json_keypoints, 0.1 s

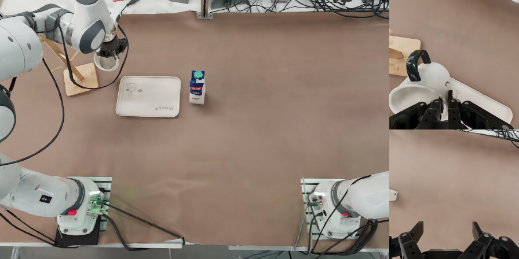R 570 -438 482, 1 5 -100, 19 -98 -5, 85. L 574 382 201, 15 12 -98, 46 -89 -4, 7. Camera -52 28 1037, 33 2 -94, 1 -100 -2
{"right": {"points": [568.3, -443.7, 601.6, 559.6, -386.3, 484.2, 579.9, -489.2, 479.3]}, "left": {"points": [555.9, 368.4, 319.2, 579.8, 370.5, 200.9, 567.6, 394.1, 201.8]}}

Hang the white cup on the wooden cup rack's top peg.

{"right": {"points": [568.3, -443.7, 601.7, 559.6, -386.4, 484.3, 579.9, -489.1, 479.4]}, "left": {"points": [555.3, 378.2, 341.8, 599.4, 390.5, 230.5, 588.0, 406.9, 229.5]}}
